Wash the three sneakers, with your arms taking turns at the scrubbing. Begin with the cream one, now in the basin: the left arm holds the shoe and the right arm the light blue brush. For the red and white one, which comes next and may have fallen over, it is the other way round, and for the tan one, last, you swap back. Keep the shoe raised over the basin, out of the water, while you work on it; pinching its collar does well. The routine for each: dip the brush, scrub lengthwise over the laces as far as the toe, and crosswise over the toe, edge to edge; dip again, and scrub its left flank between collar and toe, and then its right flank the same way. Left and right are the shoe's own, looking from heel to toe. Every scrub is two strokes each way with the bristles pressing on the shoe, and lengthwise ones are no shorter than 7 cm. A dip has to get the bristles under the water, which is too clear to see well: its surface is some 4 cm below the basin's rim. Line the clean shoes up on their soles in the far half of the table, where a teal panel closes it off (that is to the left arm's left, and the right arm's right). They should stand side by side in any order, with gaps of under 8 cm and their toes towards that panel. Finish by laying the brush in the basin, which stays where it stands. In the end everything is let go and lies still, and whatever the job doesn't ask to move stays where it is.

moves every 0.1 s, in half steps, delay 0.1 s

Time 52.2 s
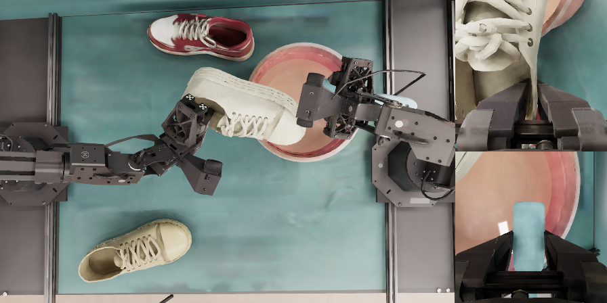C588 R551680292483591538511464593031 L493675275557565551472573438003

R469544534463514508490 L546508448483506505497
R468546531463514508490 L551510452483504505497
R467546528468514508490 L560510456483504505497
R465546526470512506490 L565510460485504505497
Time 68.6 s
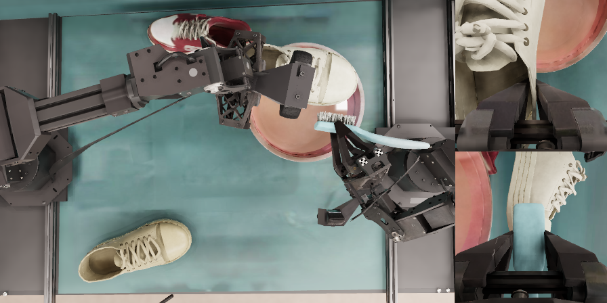C588 R548659268448512585492401509031 L513658285535593509482517403003

R497508490536488500490 L510502495496504501498
R496506492530488500490 L510504495
R496502492517490500490 L508506496
R498500495508494501490 L504508499
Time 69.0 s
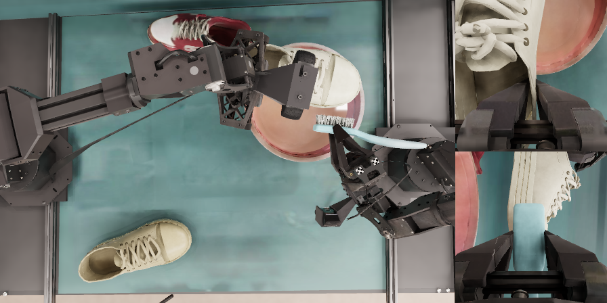C588 R548660267446499584491401494031 L514657284536593508481516403003

R498500495504494501490 L504508499
R499500496504494501490 L504508499
R499500496504494501490 L504508499
L504508499
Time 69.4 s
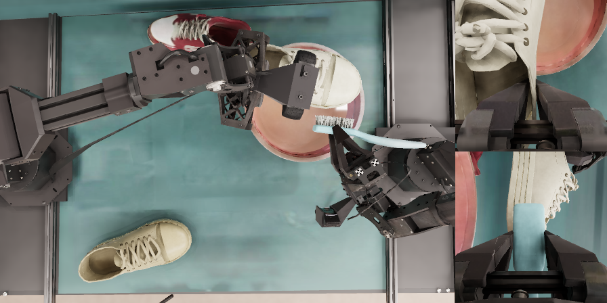C588 R548660267444497583492401491031 L514657284536593507480515403003

L503504499
hold
hold
hold
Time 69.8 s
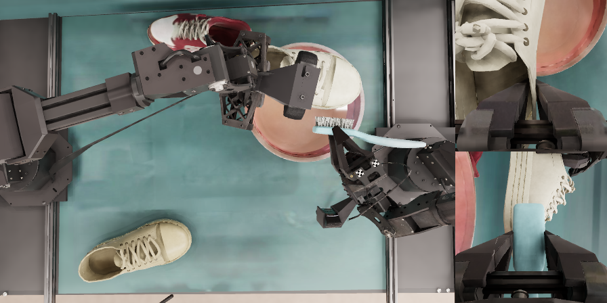C588 R548660266443496582492401490031 L515658284535593507480515403003

hold
R502500530497498501490
R504498559495496502490
R496498554494502504490
R485498529497508503490
R459500513501520504490 L500502494
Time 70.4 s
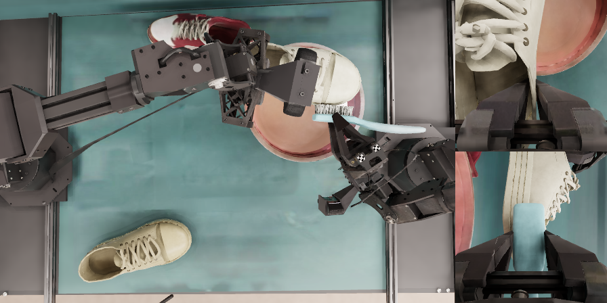C588 R548660272441497581493401491031 L515658285535593507481515403003

R435498509500534506490 L502500488
R424496516499538508490 L502500488
R422496523499536508490 L501500490
R444494520500526506490 L501500492
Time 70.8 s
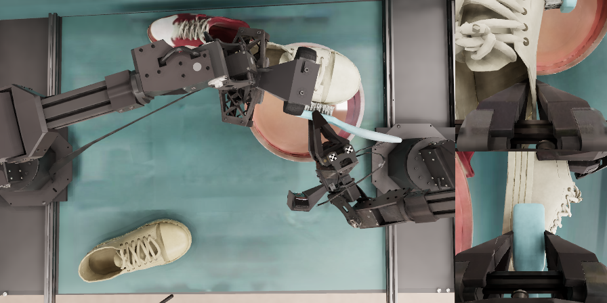C588 R537660274456495590494401491031 L514658285535593507481515403003

R447492524500518506490 L500500494
R443492529499512504490 L502500494
R450492527499508502490 L502502494
R460492524499506502490 L500500494
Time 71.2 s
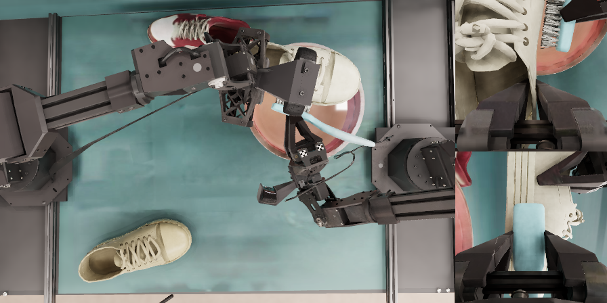C588 R527661276463494593495401491031 L514658285535593508481515403003

R488490517 L502502494
R509490512 L501502492
R536492500497502501490 L499500496
R558494493497500501490 L499500496
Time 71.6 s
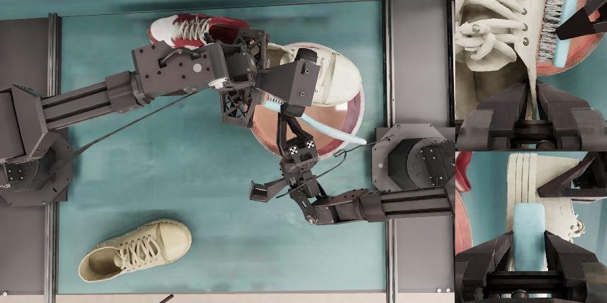C588 R524661277464493593495401491031 L515658285535593507481515403003

R577492491497490501490 L496502499
R589492495496484501490 L493504508
R571490504496488501490 L494504511
R567492509496482499490 L492504510
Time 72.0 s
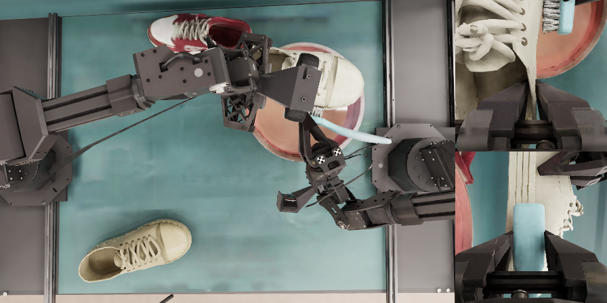C588 R534661273455494589494401490031 L516658283536593507480515403003

R573494509497474497490 L494500511
R564496510497478497490 L495502509
R549496511496488499490 L497498508
R517498510498500499490
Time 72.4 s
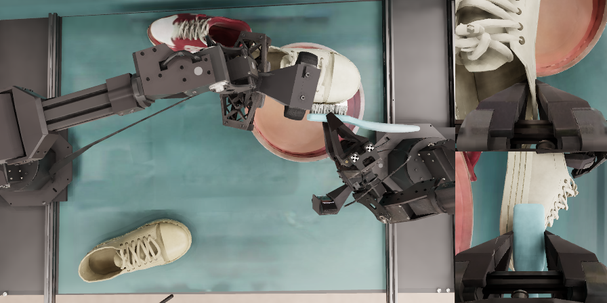C588 R545660272442496581494401491031 L515658284535593507480515403003

R495500509498508499490
R464502511499524502490
R440500513500536506490 L501498503
R428498519501538509490
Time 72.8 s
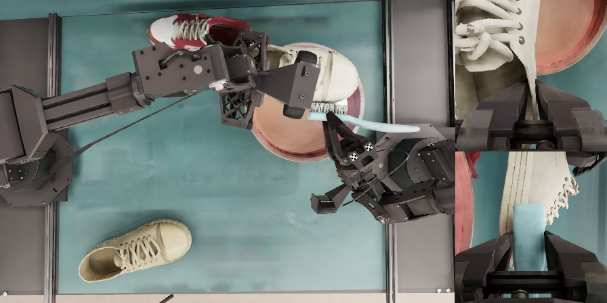C588 R544660273445496584493401491031 L514658284535594507480515403003

R422494523499536508490
R443494522498526506490
R447494524499518504490
R442492526499512504490 L502498494
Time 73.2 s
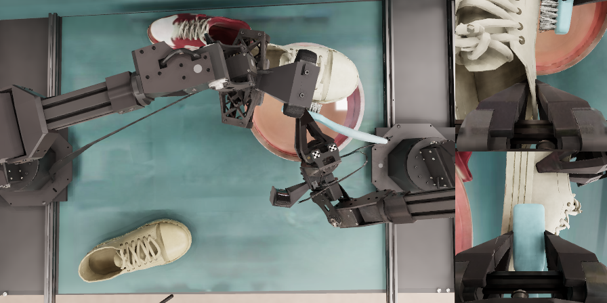C588 R532661275460494592495401491031 L514658285535593507480515403003

R448492526499508504490 L502498494
R462492525499506504490 L502498494
R488492517499506504490 L502498494
R509490512 L502498494
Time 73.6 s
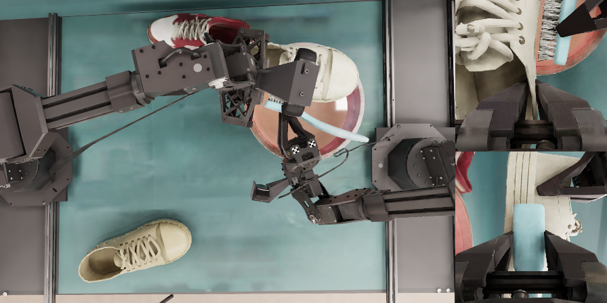C588 R524661277463494593495400492031 L514658285535593508481515403003

R536490500499502502490 L502498494
R558492493 L499500496
R577492491497492501490
R587490495496484499490 L496500505
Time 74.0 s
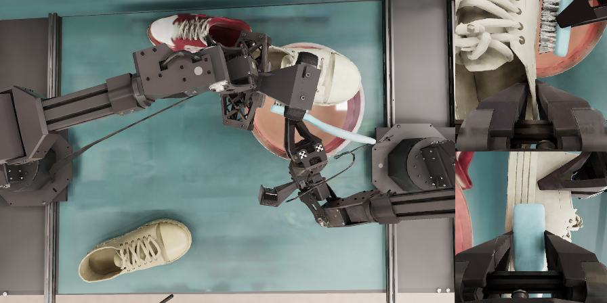C588 R527661275460493592494401490031 L515658284536593507480515403003

R568490501496486499490 L495500507
R564494506496480499490 L495500507
R566496506495474496490 L495500507
R554496509496480499490 L495500507
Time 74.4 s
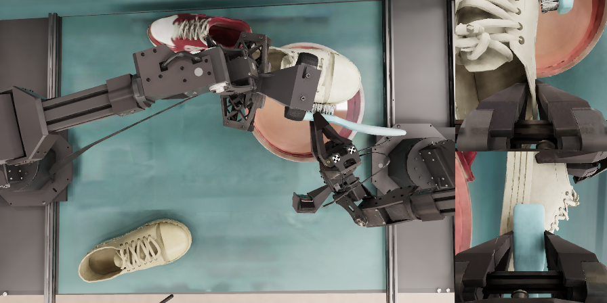C588 R541660273447495585494401491031 L515658284536593507480515403003

R541498510498490499490
R535498510499494497490
R522500497499500497490
R512502485
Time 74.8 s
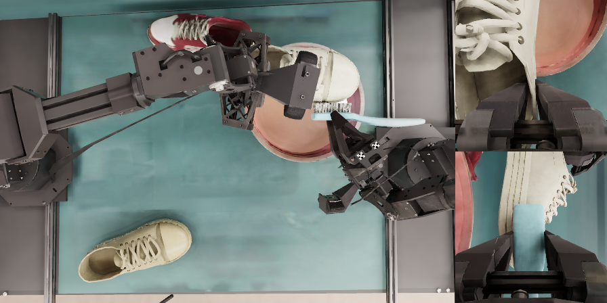C588 R547660273439497579494401491031 L515658284535593507480515403003

R505502480500506500490
R499500480 L501498503
R494498481 L503498503
R496500482 L501496503
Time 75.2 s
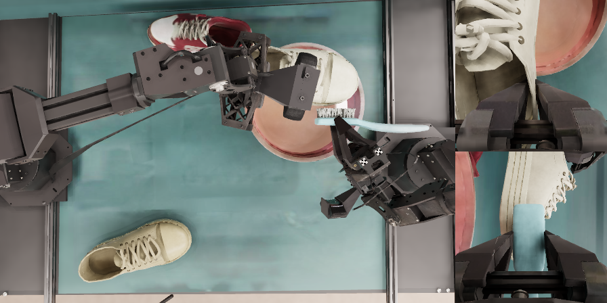C588 R549660271441497580493401491031 L515659284535594507479514403003

R496498482 L501496503
R496500482 L501498504
R494500481 L501498503
R496498486 L501498503
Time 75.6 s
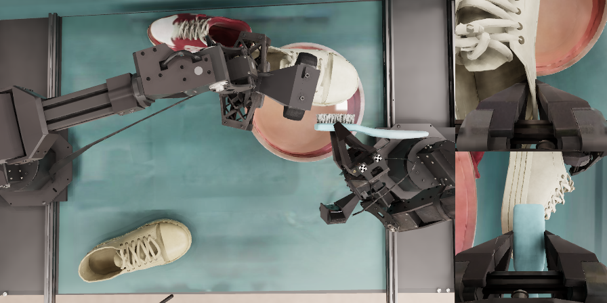C588 R549661268441497581493401490031 L515659284535593507479514403003

R496496492
R497498497 L499496502
R497498497
R497498497
R497498497
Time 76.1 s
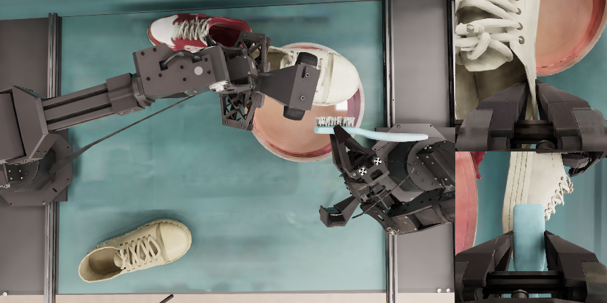C588 R549661267441497581493401491031 L515658284535593507480514403003

R497498497
hold
hold
hold
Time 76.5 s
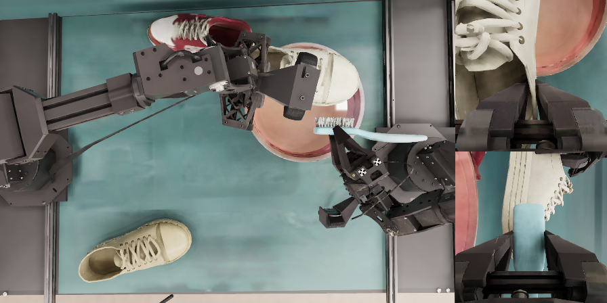C588 R548660266441497581493401491031 L515658284535593507480514403003

hold
R487500502494506506490 L489502500500490500497
R476502502485510512490 L478506501500480500497
R466504505479514516490 L467508503500474500497
R461506507476518519490 L464512500498472499497
R457508508476518521490 L458516498498470499497
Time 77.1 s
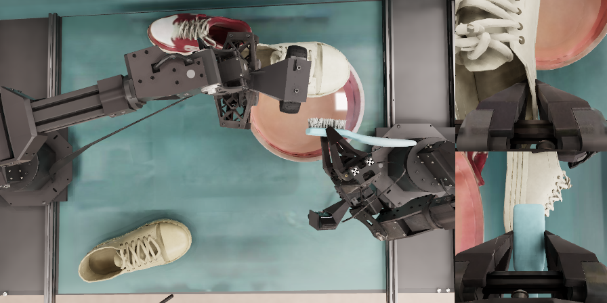C588 R545660266445499583500400499031 L512659285534593510491514401003

R452508509475520523490 L455518497500468500497
R448510509475520523490 L451520495500466500497
R447510511474520525490 L446524496500466500497
R445510512474520527490 L444526497500466500497
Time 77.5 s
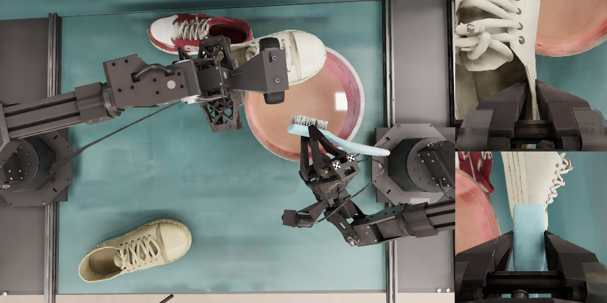C588 R536662266454505589514402513031 L504661285532593516514512402003

R443512511471520528490 L444530497500466500497
R440514513471520528490 L441534498501464503497
R440514513471520528490 L439534497501464503497
R440516515470520530490 L437536499502464501497
